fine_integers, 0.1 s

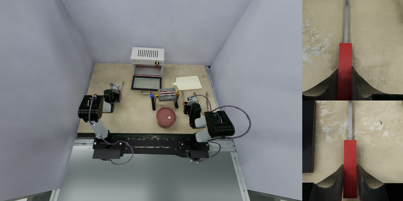R 303 -280 19, 88 7 -48, 7 -100 0, 18. L 398 283 19, 87 -15 -48, -18 -98 0, 18. Camera -156 20 979, 47 -1 -88, 1 -100 2
30274,-27959,1948,-26640,-983,-15852,1810,39771,28253,1948,26137,-2338,15595,1780

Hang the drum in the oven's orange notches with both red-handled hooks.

30410,-28016,3361,-26674,-881,-15882,0,39799,28223,3386,26114,-2343,15632,51
